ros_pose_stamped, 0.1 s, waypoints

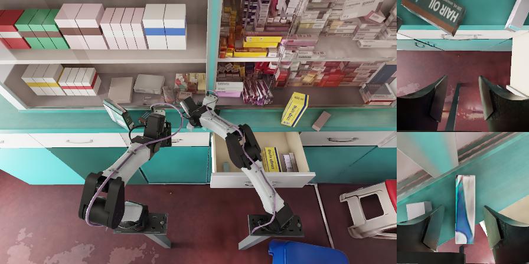R 504 -6 231, 68 -39 -63, -48 -88 2, 68. L 337 209 309, 70 2 -72, 3 -100 -1, 54. Camera -165 26 1185, 53 2 -85, 2 -100 -1
right_pose: {position: {x: 0.5043, y: -0.0056, z: 0.2314}, orientation: {x: 0.874, y: -0.221, z: 0.417, w: 0.116}}
right_gripper: {position: 0.0678}
left_pose: {position: {x: 0.3371, y: 0.2093, z: 0.3094}, orientation: {x: -0.927, y: -0.010, z: -0.376, w: 0.008}}
left_gripper: {position: 0.0544}

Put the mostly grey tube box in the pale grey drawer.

right_pose: {position: {x: 0.5032, y: -0.0053, z: 0.2312}, orientation: {x: 0.873, y: -0.222, z: 0.420, w: 0.112}}
right_gripper: {position: 0.0667}
left_pose: {position: {x: 0.3381, y: 0.2091, z: 0.3101}, orientation: {x: -0.928, y: -0.012, z: -0.373, w: 0.009}}
left_gripper: {position: 0.0546}
